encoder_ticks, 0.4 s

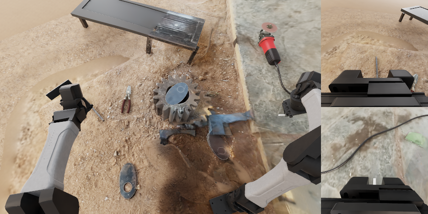R joints -48 118 101 -51 32 53, 259 -661 110, -19 -58 -80, -95 31 0, 6. L joints -8 125 109 -28 -24 -26, 569 248 137, 71 31 -63, 44 -89 6, 23. Camera 164 -13 764, 43 -12 -90, -29 -96 -1
1499,3392,3193,1463,2409,2656,6,1952,3472,3292,1730,1776,1750,23

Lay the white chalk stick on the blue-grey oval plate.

1498,3396,3356,1298,2411,2660,0,1952,3472,3292,1730,1776,1750,23
